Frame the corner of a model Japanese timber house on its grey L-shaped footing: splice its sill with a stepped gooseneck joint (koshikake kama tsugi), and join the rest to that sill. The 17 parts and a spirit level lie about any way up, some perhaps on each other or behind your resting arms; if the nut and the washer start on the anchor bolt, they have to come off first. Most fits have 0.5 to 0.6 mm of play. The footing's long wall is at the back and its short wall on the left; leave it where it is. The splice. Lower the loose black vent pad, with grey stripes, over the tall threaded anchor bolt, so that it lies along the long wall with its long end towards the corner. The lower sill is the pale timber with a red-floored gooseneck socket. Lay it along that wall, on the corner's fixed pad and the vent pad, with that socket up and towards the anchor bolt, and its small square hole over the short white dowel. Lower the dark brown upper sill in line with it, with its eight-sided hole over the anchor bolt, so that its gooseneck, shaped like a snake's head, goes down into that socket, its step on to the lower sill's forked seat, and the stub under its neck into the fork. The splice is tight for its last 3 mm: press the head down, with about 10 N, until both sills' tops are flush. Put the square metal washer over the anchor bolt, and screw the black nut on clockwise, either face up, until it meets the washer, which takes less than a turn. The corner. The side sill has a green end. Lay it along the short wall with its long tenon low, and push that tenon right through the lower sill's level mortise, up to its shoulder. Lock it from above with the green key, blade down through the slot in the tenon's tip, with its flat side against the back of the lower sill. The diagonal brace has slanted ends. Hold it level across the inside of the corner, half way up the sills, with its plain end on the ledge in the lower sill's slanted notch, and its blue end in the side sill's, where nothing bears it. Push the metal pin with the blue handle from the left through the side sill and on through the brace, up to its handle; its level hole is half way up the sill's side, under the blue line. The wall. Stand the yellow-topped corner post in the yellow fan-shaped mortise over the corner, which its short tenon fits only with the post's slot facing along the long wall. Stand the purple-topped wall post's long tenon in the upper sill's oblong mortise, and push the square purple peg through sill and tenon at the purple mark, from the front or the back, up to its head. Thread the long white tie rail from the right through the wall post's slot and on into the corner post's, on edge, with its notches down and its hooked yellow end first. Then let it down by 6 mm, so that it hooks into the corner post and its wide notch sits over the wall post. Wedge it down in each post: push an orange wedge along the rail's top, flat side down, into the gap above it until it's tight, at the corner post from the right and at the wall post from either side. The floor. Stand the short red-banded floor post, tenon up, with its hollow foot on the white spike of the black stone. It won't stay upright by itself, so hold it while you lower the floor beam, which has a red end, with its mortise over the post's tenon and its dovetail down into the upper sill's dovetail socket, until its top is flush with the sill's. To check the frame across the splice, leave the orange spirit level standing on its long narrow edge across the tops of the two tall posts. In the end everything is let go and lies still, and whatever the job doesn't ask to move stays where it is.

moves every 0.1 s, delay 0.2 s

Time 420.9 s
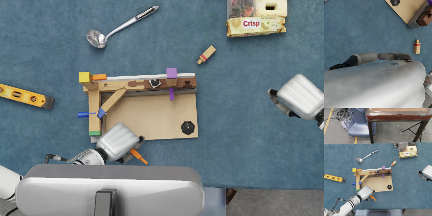C581 R579730292472596498434482573000e593646239 L480755263541586470560500580012e405663253

L510464549501482499492
L510466551501481499492
L509473546501483500492
L509478539501486499492
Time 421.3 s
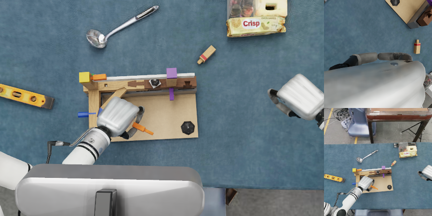C581 R579730292472596498434482573000e593646239 L483741281547586481538500593012e413650257

L508483534500487499492
L506488523500491500492
L506493522501492500492
L506497525500490499492e513502503
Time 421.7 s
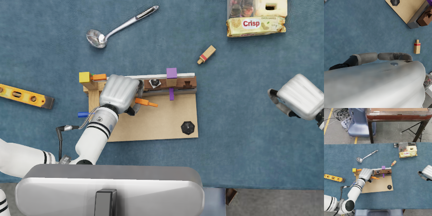C581 R579730292472596498434482573000e593646239 L486733296549586491519500598012e422642258

L507497526501491499492
L506497520500492499492
L505498515500494500492
L505499513500496500492
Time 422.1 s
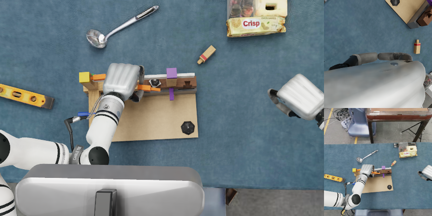C581 R579730292472596498434482573000e593646239 L487732305550586497506500600012e427642259

L505500510500497499492
L504500509500497499492
L504500507500497500492
L504499507501497500492
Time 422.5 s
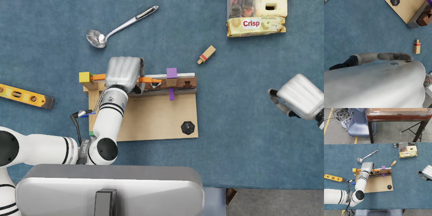C581 R579730292472596498434482573000e593646239 L488733310550586500499500600012e431643260

L504499507501497499492
L503499506
L502499504
L503499503
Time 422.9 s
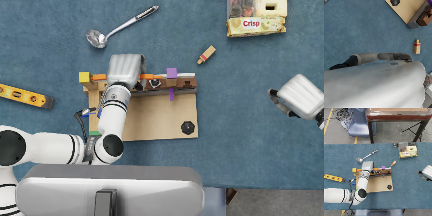C581 R579730292472596498434482573000e593646239 L488733313550586503496499600012e433644260

L503499502
L502498501
L502498501
L502498501
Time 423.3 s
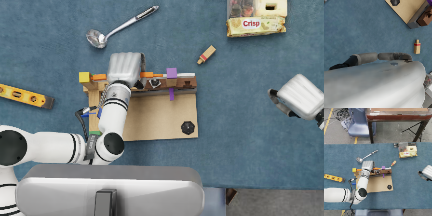C581 R579730292472596498434482573000e593646239 L488733313551586503496499600012e433645260

L502498501
hold
hold
hold
